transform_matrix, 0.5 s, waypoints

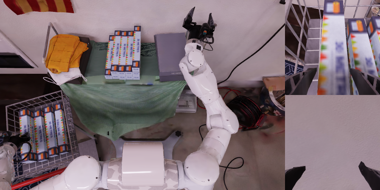R 690 -270 379, 95 -25 16, -20 -94 -29, 88. L 202 699 -46, 60 16 -78, 27 -96 1, 57. Camera 18 1 1024, 38 0 -93, 0 -100 0
right matrix: -0.223 -0.196 0.955 0.690 -0.249 -0.935 -0.251 -0.270 0.942 -0.294 0.160 0.379; gripper: 0.088
left matrix: 0.753 0.271 0.600 0.202 0.217 -0.963 0.162 0.699 0.621 0.008 -0.784 -0.046; gripper: 0.057

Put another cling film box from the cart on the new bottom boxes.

left matrix: 0.753 0.271 0.599 0.200 0.213 -0.963 0.167 0.701 0.622 0.002 -0.783 -0.058
